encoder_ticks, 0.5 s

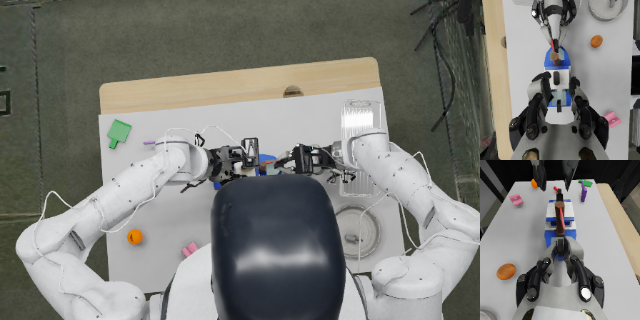R joints -56 -49 25 -63 -90 -46 -40, 322 -94 98, -1 94 -35, 100 1 0, 11. L joints 48 -55 -20 -96 54 -34 -35, 313 0 154, -1 -64 -77, -100 1 1, 32. Camera 93 29 1625, 16 -1 -99, -9 -100 0
1408,1489,2331,1334,1026,1526,1595,11,2595,1419,1815,959,2665,1664,1646,32

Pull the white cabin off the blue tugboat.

1408,1489,2331,1334,1026,1526,1595,0,2597,1394,1822,1009,2698,1662,1681,32
